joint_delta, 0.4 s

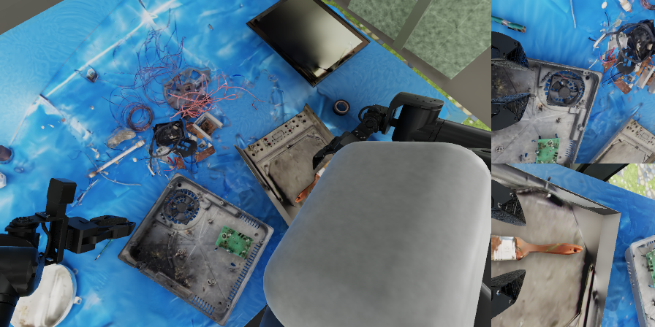R joints 38 -51 -7 -114 13 -2 67, 191 -283 65, -5 50 -87, 100 8 -1, 61. L joints -82 62 -99 -91 57 43 -48, 432 255 167, -6 -51 -86, -83 -45 33, 31. Camera 161 67 931, 24 -20 -95, -64 -77 0

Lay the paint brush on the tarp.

R465516551524526503482499 L500500500500500500500499
